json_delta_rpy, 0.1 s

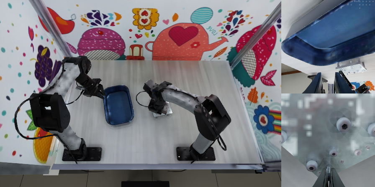R 220 -103 60, -7 0 -100, -37 -93 2, 5. L 279 197 153, -20 -48 -85, 93 -38 0, 16. Camera -90 0 901, 46 -1 -89, 0 -100 1

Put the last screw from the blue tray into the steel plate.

{"right": {"position": {"x": -0.6, "y": 0.1, "z": -2.1}, "rotation": {"roll": -0.1, "pitch": 0.1, "yaw": 0.1}, "grip": 0.00}, "left": {"grip": 0.17}}
